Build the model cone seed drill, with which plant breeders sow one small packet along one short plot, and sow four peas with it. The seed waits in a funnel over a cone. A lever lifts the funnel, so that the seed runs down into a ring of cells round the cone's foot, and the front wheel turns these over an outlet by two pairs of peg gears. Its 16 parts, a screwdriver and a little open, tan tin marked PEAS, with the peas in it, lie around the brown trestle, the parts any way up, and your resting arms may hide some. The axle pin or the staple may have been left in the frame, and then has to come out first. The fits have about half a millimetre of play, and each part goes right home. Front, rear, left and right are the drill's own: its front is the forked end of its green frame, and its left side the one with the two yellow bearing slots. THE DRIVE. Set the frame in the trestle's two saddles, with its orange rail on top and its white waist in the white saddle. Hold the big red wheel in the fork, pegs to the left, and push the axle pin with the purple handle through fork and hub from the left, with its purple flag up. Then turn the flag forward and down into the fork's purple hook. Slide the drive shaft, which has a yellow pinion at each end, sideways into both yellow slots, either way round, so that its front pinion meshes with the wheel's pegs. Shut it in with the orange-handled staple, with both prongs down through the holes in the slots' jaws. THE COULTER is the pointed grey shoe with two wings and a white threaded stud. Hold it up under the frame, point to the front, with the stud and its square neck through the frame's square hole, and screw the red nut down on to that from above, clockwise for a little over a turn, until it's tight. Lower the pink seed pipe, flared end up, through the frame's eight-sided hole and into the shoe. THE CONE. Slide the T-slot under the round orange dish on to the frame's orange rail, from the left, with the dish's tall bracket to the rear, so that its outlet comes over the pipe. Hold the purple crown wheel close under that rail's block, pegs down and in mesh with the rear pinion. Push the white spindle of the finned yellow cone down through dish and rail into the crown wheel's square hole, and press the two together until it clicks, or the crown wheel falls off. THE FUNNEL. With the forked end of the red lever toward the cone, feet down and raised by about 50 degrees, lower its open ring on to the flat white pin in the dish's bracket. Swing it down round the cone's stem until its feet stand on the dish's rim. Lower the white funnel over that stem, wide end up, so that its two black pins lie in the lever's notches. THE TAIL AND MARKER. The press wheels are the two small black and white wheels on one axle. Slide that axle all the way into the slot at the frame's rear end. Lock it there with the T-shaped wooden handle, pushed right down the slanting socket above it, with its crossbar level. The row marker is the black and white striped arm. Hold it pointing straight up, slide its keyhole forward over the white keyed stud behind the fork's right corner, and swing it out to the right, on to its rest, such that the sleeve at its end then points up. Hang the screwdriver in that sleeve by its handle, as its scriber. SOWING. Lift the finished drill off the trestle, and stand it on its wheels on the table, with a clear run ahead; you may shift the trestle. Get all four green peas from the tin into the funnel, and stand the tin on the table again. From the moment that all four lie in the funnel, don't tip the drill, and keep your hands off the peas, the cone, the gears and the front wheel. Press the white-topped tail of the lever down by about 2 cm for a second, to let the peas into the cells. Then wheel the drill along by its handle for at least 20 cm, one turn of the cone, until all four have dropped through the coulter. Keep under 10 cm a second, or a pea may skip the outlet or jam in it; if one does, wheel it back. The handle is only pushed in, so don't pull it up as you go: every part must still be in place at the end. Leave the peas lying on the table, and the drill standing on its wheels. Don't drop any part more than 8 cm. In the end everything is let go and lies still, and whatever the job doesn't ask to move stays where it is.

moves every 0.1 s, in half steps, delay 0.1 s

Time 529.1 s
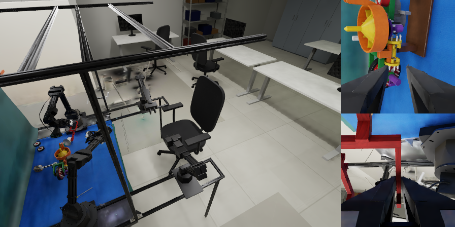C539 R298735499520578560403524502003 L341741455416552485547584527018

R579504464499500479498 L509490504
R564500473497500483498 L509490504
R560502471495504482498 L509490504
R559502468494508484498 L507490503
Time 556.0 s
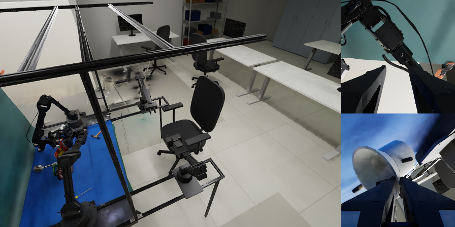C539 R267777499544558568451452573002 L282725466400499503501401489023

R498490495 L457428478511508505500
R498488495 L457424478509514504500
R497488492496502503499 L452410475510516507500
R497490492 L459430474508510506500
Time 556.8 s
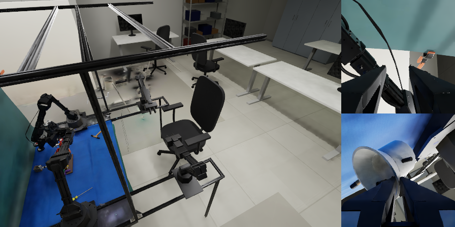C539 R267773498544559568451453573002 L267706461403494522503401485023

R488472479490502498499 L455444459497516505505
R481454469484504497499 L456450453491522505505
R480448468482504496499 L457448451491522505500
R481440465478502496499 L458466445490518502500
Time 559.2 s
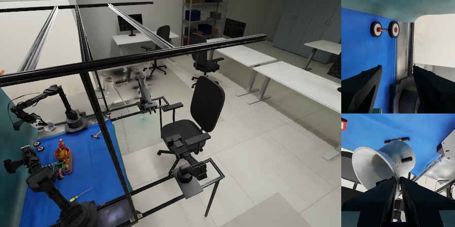C539 R267717479544587521427521565002 L257739422435548559477414545032

R521472474480486495499 L515540458494502484500
R526472468477484493499 L523546456491504481500
R532472464474480494499 L529556447489504477500
R525480470480484495499 L518540458492502483500
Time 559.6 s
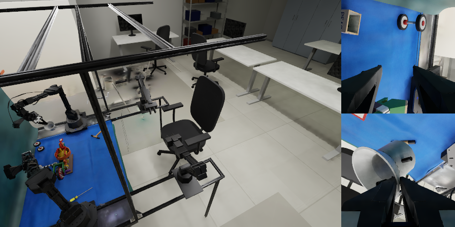C539 R271712476545588516422529556002 L261748415443558558470420551032

R527486466480486495499 L522538457494502484500
R531490457479484492499 L530542455493502481500
R537490449477480492499 L537552449491502476500
R529494458483484494499 L524536458495500482500
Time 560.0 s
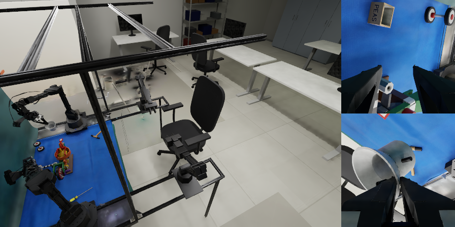C539 R276710472546588511419537545002 L266756408451567556464426557032

R532500455484484492499 L528536460495500482500
R536504446480484491499 L537540454492502479500
R544506439478480490499 L544546448491502476500
R534502452484486492499 L532534460496500480500
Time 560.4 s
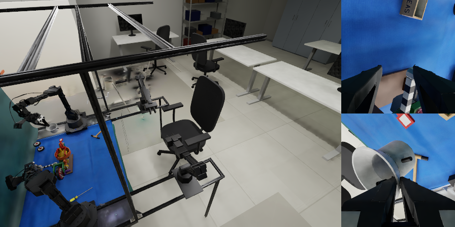C539 R282710466549587508416544533002 L272763401461575553458434563032

R530508450486488491499 L536532462496500480500
R530514446485488491499 L545536457493500477500
R535520439483486490499 L553542448493502472500
R528512454486490491499 L538530461496498480500
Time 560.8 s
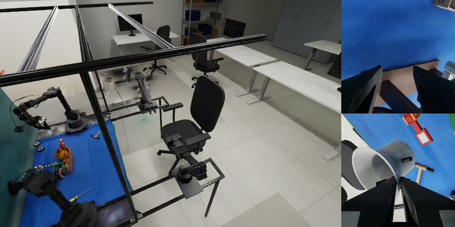C539 R286712461552585506416549525002 L279768396471581551453441566032

R523514456490494493499 L540528461497498479500
R522516453488494492499 L553530459496500476500
R525520448488492492499 L563536450494500471500
R521514459490494493499 L544526463497498479500
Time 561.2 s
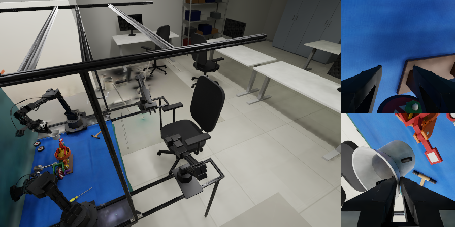C539 R290716454555583504417553518002 L288774388484586548448452570032

R518514462490496493499 L547522465497498479500
R515518458490496493499 L558522461497498474500
R515522454490496493499 L569526453495498469500
R513514464492498494499 L549520466498496477500
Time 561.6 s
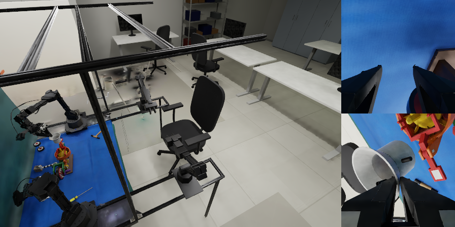C539 R291719450557582503418556515002 L296777383495589545445459573032

R511514468492498494499 L553516467498496477500
R511516468491498496499 L565516464498496472500
R510524465492498494499 L575516458497498468500
R509518471494500495499 L554514470499496475500
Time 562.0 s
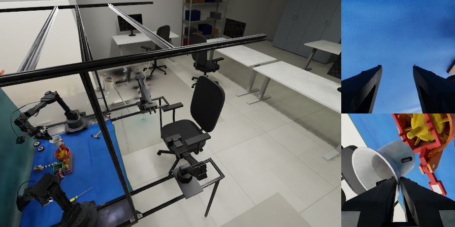C539 R293723446559581501420558513002 L307780375509590543441470575032

R508522477495500497499 L557510472499496475500
R507526481 L564508473499496475500
R506528483 L564506473499496473500
R506526483497498496499 L556506475499494475500
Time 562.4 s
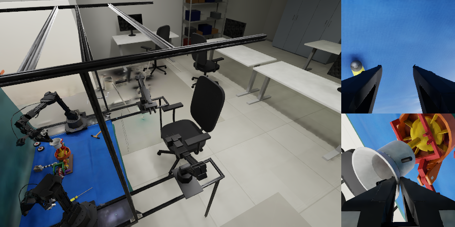C539 R293726444559581500420559512002 L317781371520589541440478577032

R505520485 L541506484498494481500
R505518489 L535504488499494484500
R503518493 L532504489500494487500
R503516493 L532504489500494487500
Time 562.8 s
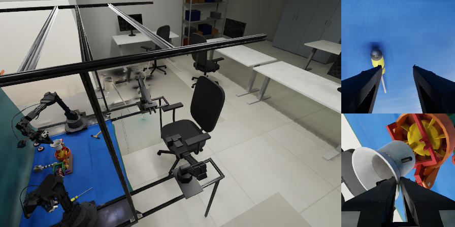C539 R293729443560580500420559512002 L322781368525588540439483577032

R503512493 L528504491500494487500
R503508493 L526506492500494487500
R503508493499500497499 L525504494499494488500
R503506493 L523504493499494488500
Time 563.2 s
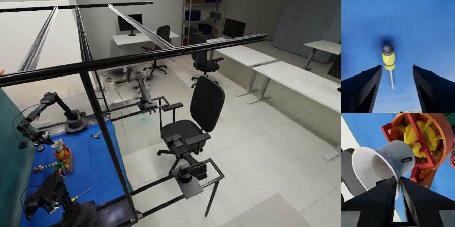C539 R293731444560580501420559512002 L325781366528588539439485578032

R503506495 L522504495501494489500
R503504493 L517504497500492491500
R502502492 L512504499500494491500
R502500492 L511504501502494492500
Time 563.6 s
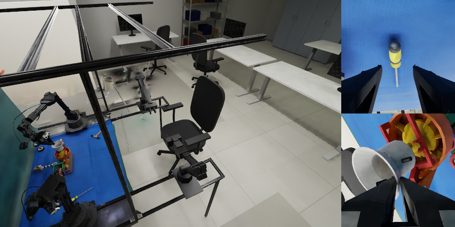C539 R293732444560580502420559513002 L327781365530587538439487578032

R502500490 L511504501502494492500
R502498490 L508504502502492492500
R502500492 L508504502502492492500
R501500494 L508504502501494494500
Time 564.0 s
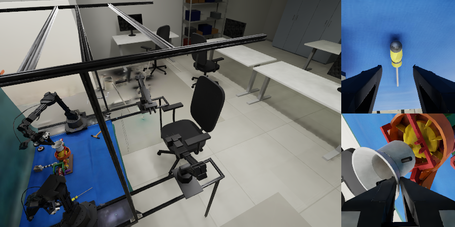C539 R294732444560580501421560512002 L327781365530587539438487578032

R500500496 L506504501500496496500
R500500496 L504504500
hold
hold
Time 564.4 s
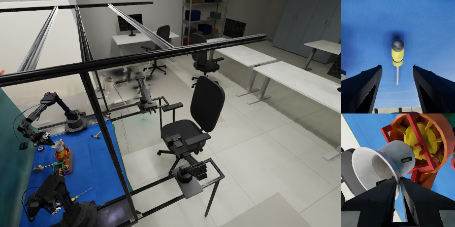C539 R294732443561580501421560512002 L328782365532586539437488576032

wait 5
R500506500
R500510500501500503499
R498516499
R500522500
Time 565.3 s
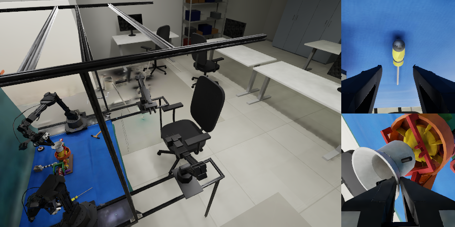C539 R293733442560580500421560512002 L328782365532586539436489576032

R501524503
R502528505
R502528505
R501526507
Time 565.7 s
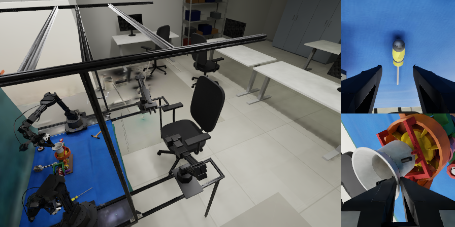C539 R293735442560580499421560511002 L328782365532586539436489576032

R501524507
R501520507
R501520507
R502520505
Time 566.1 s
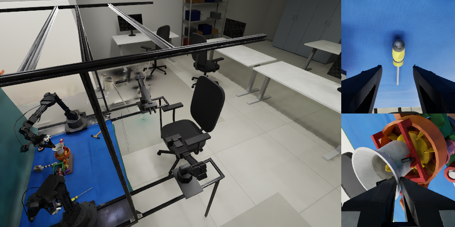C539 R293738442560580499420560511002 L328782365532586539436489576032

R501520507506500501499
R503520508
R503518508
R503518508
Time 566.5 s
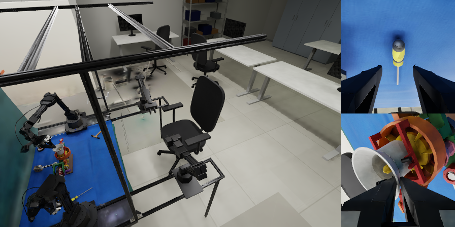C539 R293739442560580499421560512002 L328782365532586539436489576032

R501518507
R501518507
R501516507
R501516507
R499516506
R499516506
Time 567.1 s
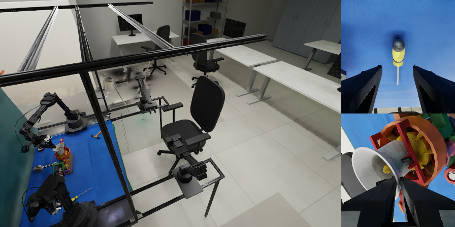C539 R294739442561580499421560512002 L328782365532586539436489576032

R499516506
R499516506
R499516506
R499516506
R499516506
R499516506
R499516506
R499516506
R500510509
R500506509505498503499
R502500510505500503499
R505496509506500505499
R508490506
R507486503500500504499
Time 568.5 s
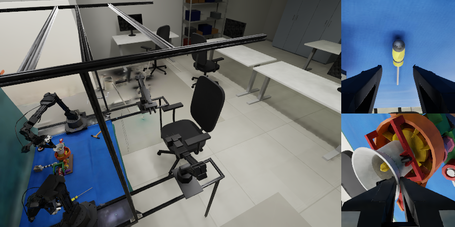C539 R293739443559581502420558514002 L328782365532586539436489576032

R506488501
R503488499
R504488500
R504488500
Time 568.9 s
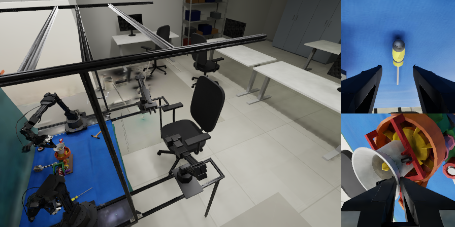C539 R294739443558582502419557514002 L328782365532586539436489576032

R503488499
R504488502
R504490502
R504492502
R500492500
